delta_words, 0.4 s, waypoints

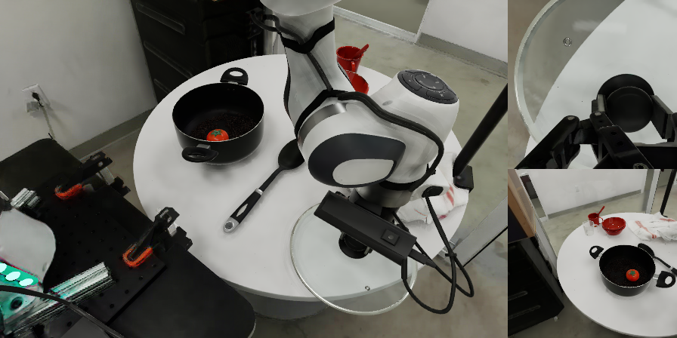R 187 548 291, 1 100 0, -78 1 63, 45. Camera 628, -1 76 65, 100 2 0

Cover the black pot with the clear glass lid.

R left 77 up 98 away 87 ccw 1 close 40
